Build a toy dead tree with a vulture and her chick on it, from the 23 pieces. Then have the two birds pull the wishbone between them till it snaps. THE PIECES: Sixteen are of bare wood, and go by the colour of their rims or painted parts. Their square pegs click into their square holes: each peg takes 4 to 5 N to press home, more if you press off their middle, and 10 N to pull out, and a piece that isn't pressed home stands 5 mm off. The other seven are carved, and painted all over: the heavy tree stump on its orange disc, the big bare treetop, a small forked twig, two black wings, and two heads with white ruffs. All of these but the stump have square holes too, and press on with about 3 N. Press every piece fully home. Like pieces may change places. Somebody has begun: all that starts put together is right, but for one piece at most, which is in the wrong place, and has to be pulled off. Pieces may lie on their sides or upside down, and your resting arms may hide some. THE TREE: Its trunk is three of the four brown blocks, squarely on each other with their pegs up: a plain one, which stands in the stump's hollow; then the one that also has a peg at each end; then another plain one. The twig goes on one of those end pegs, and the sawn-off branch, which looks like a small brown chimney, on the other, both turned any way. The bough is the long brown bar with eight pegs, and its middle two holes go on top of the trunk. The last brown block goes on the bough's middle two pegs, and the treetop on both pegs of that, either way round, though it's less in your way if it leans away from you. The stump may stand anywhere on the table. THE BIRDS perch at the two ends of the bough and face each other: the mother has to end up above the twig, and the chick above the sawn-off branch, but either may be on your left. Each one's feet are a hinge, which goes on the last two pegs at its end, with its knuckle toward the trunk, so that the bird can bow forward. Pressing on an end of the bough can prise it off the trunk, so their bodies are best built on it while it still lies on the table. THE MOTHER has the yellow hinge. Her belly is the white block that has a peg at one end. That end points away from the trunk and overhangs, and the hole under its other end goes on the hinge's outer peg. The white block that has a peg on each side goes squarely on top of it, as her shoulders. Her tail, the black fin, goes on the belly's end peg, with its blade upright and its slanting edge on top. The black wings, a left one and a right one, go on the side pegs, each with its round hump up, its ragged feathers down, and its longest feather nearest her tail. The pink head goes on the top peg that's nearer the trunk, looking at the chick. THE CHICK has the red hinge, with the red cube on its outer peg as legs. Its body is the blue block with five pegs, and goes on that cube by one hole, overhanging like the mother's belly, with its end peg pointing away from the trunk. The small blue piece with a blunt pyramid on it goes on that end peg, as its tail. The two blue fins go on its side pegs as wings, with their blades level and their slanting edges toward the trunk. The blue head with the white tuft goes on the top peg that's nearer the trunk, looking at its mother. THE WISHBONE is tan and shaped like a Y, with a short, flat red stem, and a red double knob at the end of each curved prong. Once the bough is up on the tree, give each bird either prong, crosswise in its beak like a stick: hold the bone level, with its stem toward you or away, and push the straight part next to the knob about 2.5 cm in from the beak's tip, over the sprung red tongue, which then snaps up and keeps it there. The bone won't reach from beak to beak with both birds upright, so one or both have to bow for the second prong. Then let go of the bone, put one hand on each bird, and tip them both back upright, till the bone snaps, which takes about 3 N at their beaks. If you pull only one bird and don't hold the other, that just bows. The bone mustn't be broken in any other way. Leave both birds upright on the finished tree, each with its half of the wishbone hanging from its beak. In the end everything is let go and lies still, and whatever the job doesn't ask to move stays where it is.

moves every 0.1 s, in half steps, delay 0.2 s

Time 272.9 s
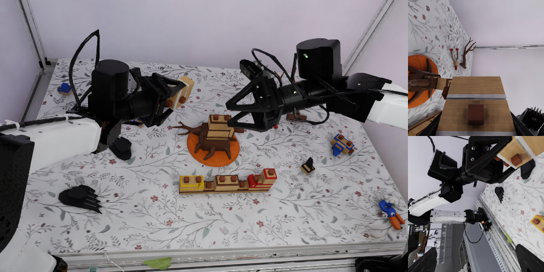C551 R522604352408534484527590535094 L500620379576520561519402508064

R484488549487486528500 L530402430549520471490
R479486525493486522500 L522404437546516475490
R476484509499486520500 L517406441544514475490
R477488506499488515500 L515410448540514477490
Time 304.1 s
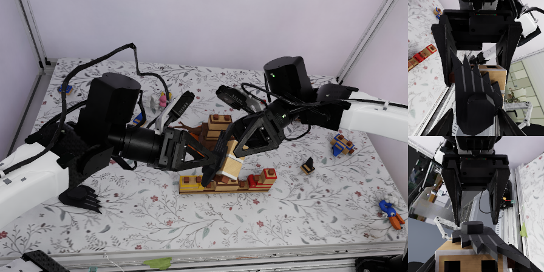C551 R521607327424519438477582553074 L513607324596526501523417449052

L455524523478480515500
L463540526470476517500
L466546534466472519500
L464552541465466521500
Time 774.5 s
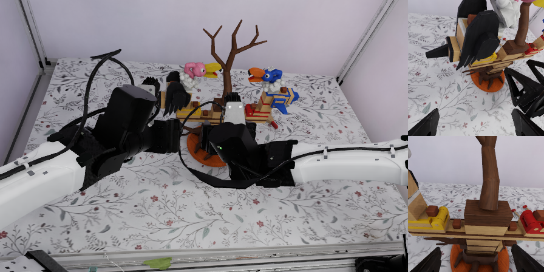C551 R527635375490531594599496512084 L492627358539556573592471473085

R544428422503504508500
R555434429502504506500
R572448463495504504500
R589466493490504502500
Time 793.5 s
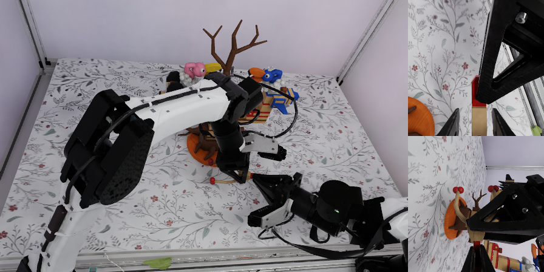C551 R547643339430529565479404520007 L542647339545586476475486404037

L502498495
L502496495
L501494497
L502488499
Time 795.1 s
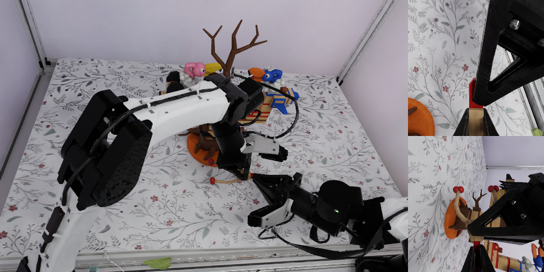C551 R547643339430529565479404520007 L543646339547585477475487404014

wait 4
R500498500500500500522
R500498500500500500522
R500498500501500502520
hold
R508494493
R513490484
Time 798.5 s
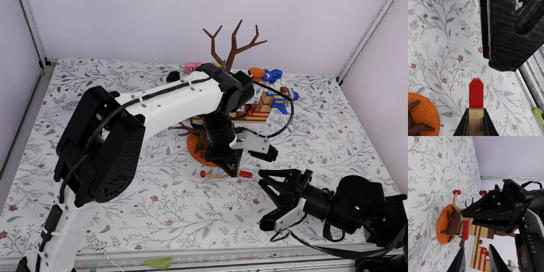C551 R547635334423526558480404517029 L536644339542587473463490408014

L498494501
L501508502
L500510500
L502510499
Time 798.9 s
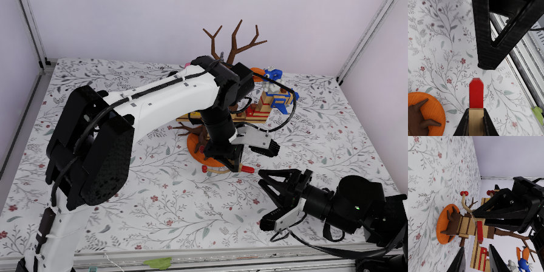C551 R547635334423526558480404517029 L535639339545586476461494408014

L502510499
L502510499
L500510500
L502510499
L502510499
L500510500
L500508500
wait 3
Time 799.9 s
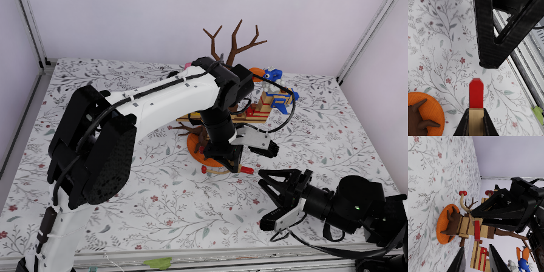C551 R547635334423526558480404517029 L535640339545586475461493408014

hold
R488506509
R478508516
R476506517
R474498516
R474488510502496506500
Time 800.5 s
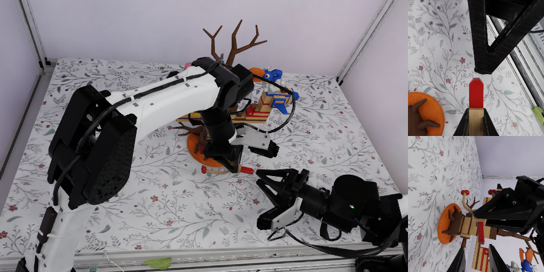C551 R546637336424528558478404518029 L535640339545586475461493408014

R474488510502496506500
R476492509
R479490508
R479488508
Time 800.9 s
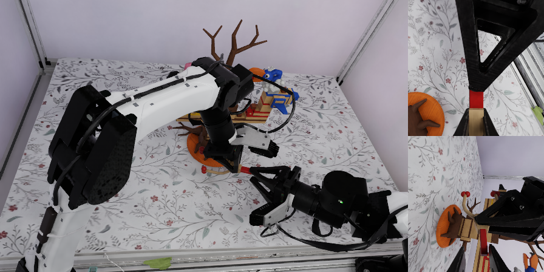C551 R543638338424528558478404518029 L535640339545586475461493408014

R480490509
R482492509
R487492505
R489490500
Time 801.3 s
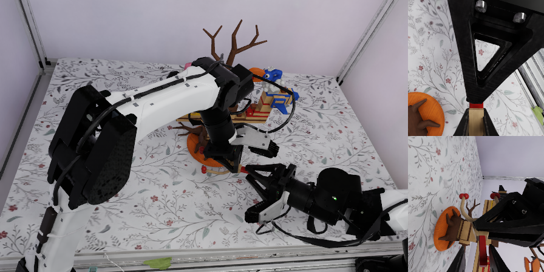C551 R541638339423528558478404517029 L535640339545586475461493408014

R491486499
R491488499
R493488498
R493490498
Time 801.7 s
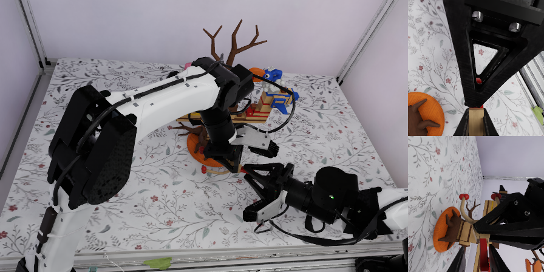C551 R540639340423528558478404517029 L535640339545586475461493408014

R497496499
hold
hold
hold
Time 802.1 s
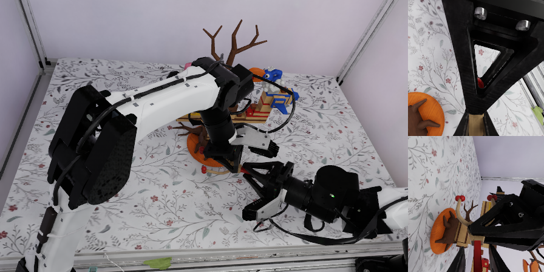C551 R539637340423526557480404517029 L535640339545586475461493408014

R500502500500500500471
R500502500500500500471
R500502500500500500484
R500502500500500500493
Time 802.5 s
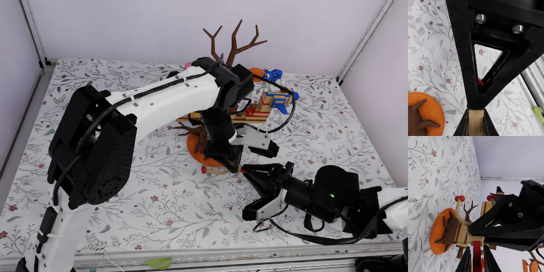C551 R539637340422526557480404517012 L535640339545586475461493408014

R500502500500500500493
R500502500500500500493
R502502499 L500500500501500502524
L500500500501500502524
L500500500500500500520
hold
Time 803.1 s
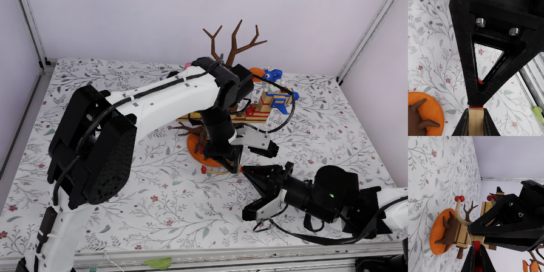C551 R539637340422526557480404517008 L535640339545586475462493408026

L494486507
L488474509
L479448518
L472424527503498497500
L475438524
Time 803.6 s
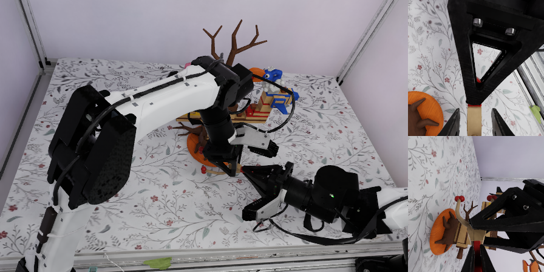C551 R539637340422526557480403517007 L534638339544586475462493408036

L471438519502500495500
L471438519501500491500
L472422527504500488500
L479438523504500488500
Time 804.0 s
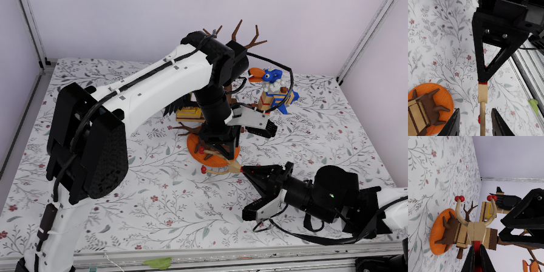C551 R539637340422526557480403517007 L531628344547585478463496407036

R500500500498502501493 L470444522504500488500
R498498501494504502493 L462450518502500487500
R496496501492506503493 L453434528504498482500
R495492504486510507493 L441424537508494476500
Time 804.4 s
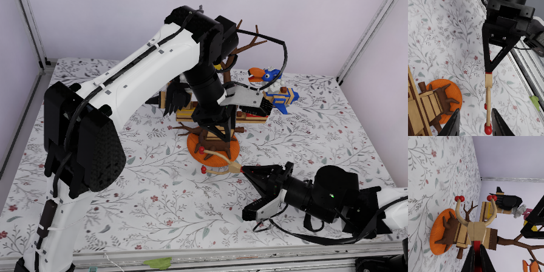C551 R539637340422526557480403517007 L527619348552583481465501406036

R492490507480514509493 L436428534509494473500
R491486510481514511493 L442438521508498476500
R485476512478518515493 L438432512514498474500
R485476512475520518493 L433428508516498473500
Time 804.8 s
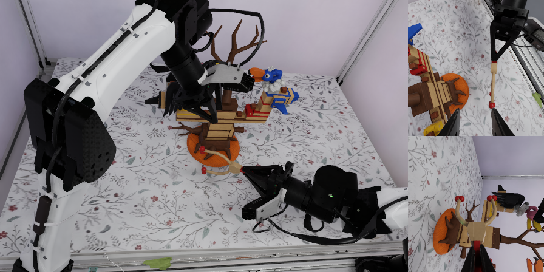C551 R539638340423527558482404522007 L519612356561578485470505405036

R484476514473524519493 L426430508517496470500
R484476514467528521493 L419450506517494470500
R485478518464530524493 L417478501515494471500
R490486514470524517493 L448488498515498477500
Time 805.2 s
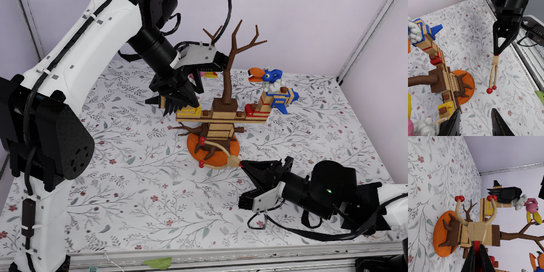C551 R537634342425527561492406532007 L507605359569571491475512404036

R493484515471526519493 L470492498518500480500
R495484515467530521493 L485494499519502482500
R491474516465534526493 L492496495514504486500
R491468516464536530493 L494486500514502491500
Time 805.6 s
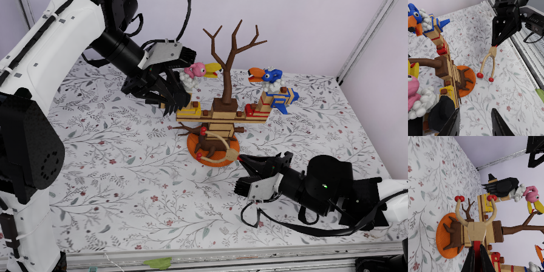C551 R536631344429528565505410544007 L497606359575566495481514403036

R495472517462538531493 L498478505514502493500
R497478516462538531493 L503480501512502493500
R501478515465538532493 L502480499511502494500
R503478514465538532493 L502482499509502495500
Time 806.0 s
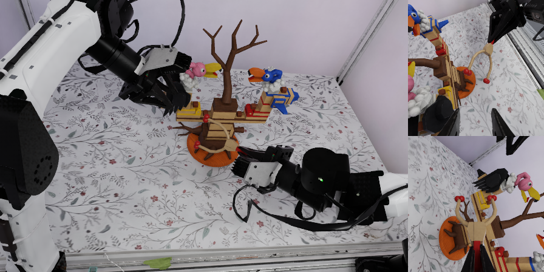C551 R534626346435529570525420555007 L496608358577564495481516403036

R505478513467540533493 L499484498507500495500
R505476513468540535493 L499488498
R505478513471540536493 L498494501
R507482512471540536493
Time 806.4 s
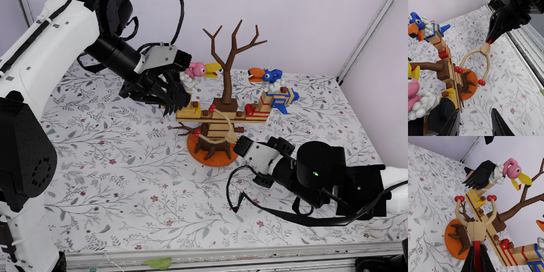C551 R533622347441530575546435561007 L496606358578562497480520404036

R509480512473540537493 L499506503
R509480512473540537493 L500506500
R510480509476540539493 L500506500
R510480509477540541493 L500504500
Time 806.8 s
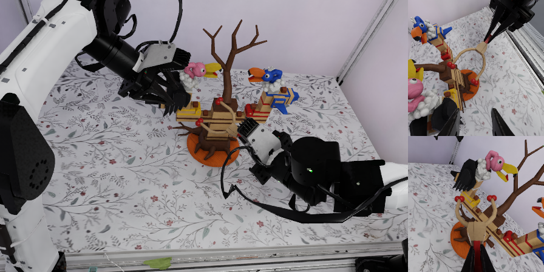C551 R533619349448530580565453560007 L496605358579562498481522404036

R512484509478540540493
R514486508481540541493
R514486508481540541493
R513486506484540542493
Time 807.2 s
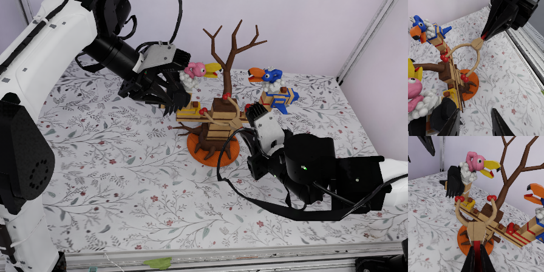C551 R533616350455530584581474552007 L496605358579562498481521404036

R513484506486540543493
R513486506488540543493
R515486505488540543493
R515486505491540544493
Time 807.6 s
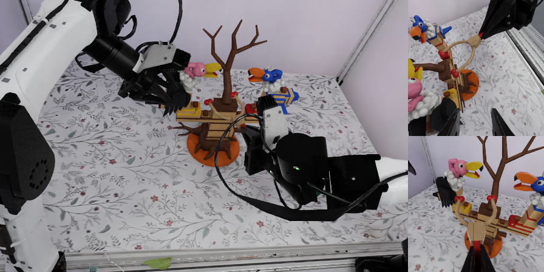C551 R533614351462529588592497540007 L496605358579562498481521404036

R517484505491538546493
R517484505493538545493
R515484507494536543493
R514482508498536541493
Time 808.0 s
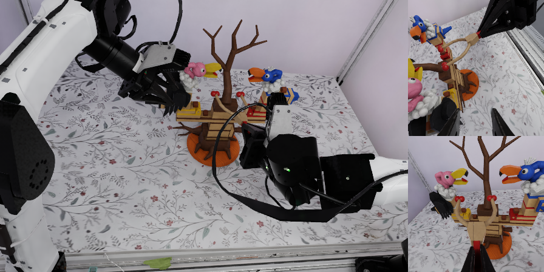C551 R534613352470527591595520525007 L496605358579562498481521404036

R514486510500528528493
R514490514500522517493
R513492517501516508493
R512490521502514506493
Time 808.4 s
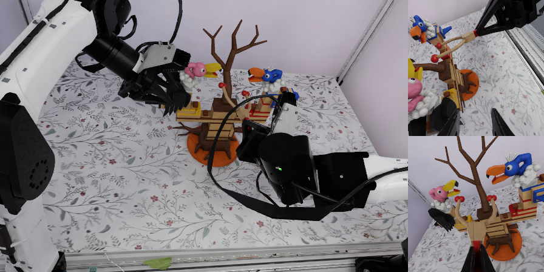C551 R534611354476524594591539513007 L496605358579562498481521404036

R514492520503514501493
R513492517502512499493
R510490511504510499493
R509490507504510499493
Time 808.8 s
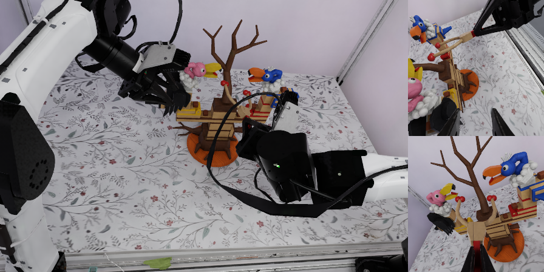C551 R534611355477524594590543510007 L496605358579562498481521404036

R509490507504510499493
R510490509504510499493
R509492507503508497493
R510498505502506495493
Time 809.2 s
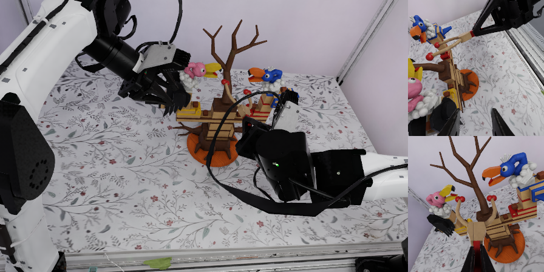C551 R534610356478524595589544509007 L496605358579562498481521404036

R508502504501504496493
R505504502
R503504501
hold
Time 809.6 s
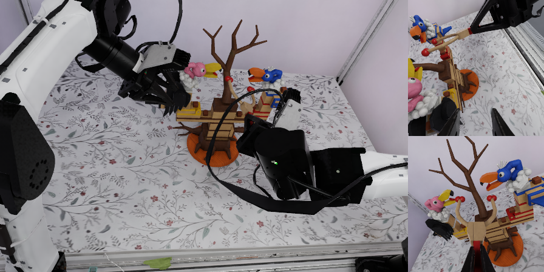C551 R535609356482523596590543507007 L496605358579562498481521404036

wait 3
R496500512
R494500525
R492498537
R486498537
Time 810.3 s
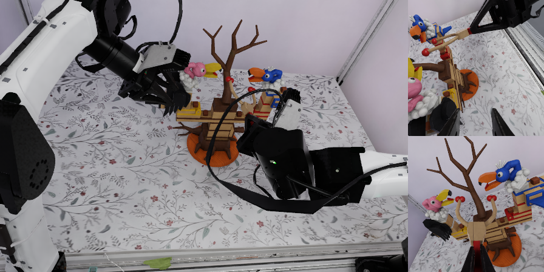C551 R536610357483523596590542506007 L496605358579562498481521404036

R480496527501494502493
R477496519501492502493
R478494515499490503493
R478494515499490503493
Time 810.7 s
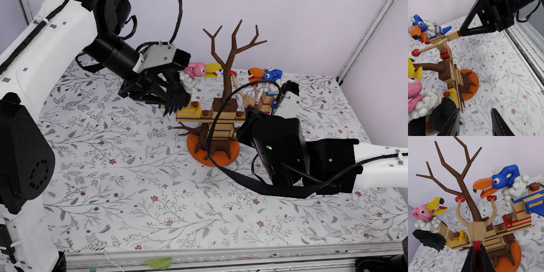C551 R537610363486523596591542503007 L496605358579562498481521404036

R478494516499490503493
R479494512501490502493
R474498505501490502493
R471498498501490502493
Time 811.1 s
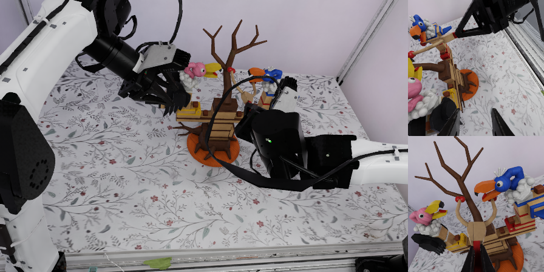C551 R536610366486523596591542503007 L496605358579562498481521404036

R473496495499492503493
R477496496499492503493
R481494494499492503493
R485500493498492501493
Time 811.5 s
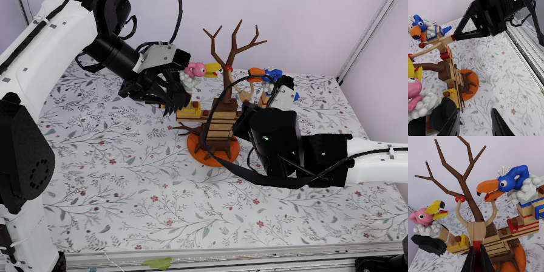C551 R535610367485522596590543504007 L496605358579562498481521404036

R485500493498492501493
R485500495498492501493
R487498494500494500493
R492498495
